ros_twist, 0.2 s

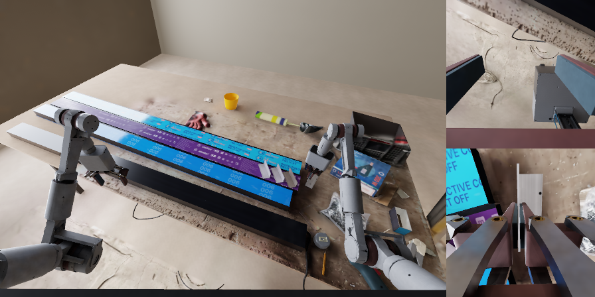R 653 -400 86, 15 -13 -98, -63 -77 0, 2. L 533 410 192, 4 1 -100, 1 -100 -1, 78. Base. Camera 114 1 803, 71 0 -71, 0 -100 0

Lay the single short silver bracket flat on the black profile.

right_twist: {linear: {x: 0.003, y: 0.000, z: 0.016}, angular: {x: 0.00, y: -0.02, z: 0.00}}
right_gripper: {position: 0.000}
left_twist: {linear: {x: 0.000, y: 0.000, z: 0.000}, angular: {x: 0.00, y: 0.00, z: 0.00}}
left_gripper: {position: 0.078}
cmd_vel: {linear: {x: 0.000, y: 0.000}, angular: {z: 0.00}}
